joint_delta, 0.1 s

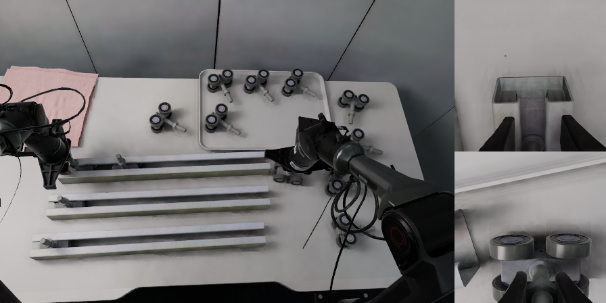R joints 17 108 -62 -9 42 34, 346 -222 63, 15 -4 -99, -18 -98 2, 18. L joints 5 113 -69 -1 50 -88, 354 335 54, 0 0 -100, 100 5 0, 30. Camera 28 22 843, 42 -9 -90, -3 -100 9

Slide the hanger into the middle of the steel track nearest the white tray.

R498512462500527524482 L500517509502488503501
